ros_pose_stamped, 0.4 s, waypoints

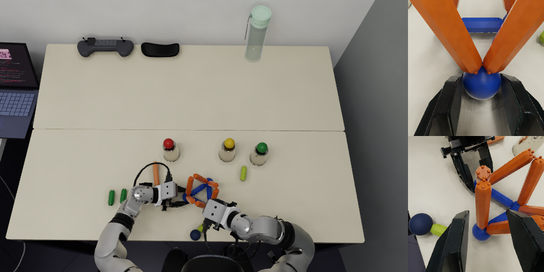R 227 -10 113, 47 62 -63, 87 -44 22, 34. L 283 61 20, 4 -88 -48, -100 -4 -1, 34. Camera 39 2 1020, 42 -1 -91, -4 -100 -1
right_pose: {position: {x: 0.2268, y: -0.0100, z: 0.1133}, orientation: {x: -0.744, y: -0.513, z: -0.407, w: 0.134}}
right_gripper: {position: 0.0344}
left_pose: {position: {x: 0.2835, y: 0.0607, z: 0.0198}, orientation: {x: 0.619, y: -0.598, z: 0.370, w: 0.350}}
left_gripper: {position: 0.0338}

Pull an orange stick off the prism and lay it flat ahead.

right_pose: {position: {x: 0.2434, y: 0.0109, z: 0.0813}, orientation: {x: -0.746, y: -0.512, z: -0.405, w: 0.130}}
right_gripper: {position: 0.0332}
left_pose: {position: {x: 0.2835, y: 0.0606, z: 0.0198}, orientation: {x: 0.619, y: -0.597, z: 0.371, w: 0.350}}
left_gripper: {position: 0.0000}
